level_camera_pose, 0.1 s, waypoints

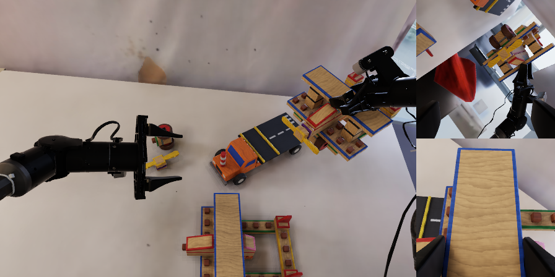R 329 465 487, -34 69 64, 85 -8 53, 63. L -69 482 322, 91 34 22, 3 -60 80, 81. Camera 733, 0 79 61, 100 0 0
R582616372466569564585492553063 L483621330591534522503440580081

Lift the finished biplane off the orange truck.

R590610365466564569585490552023 L483621330592534521503440580082
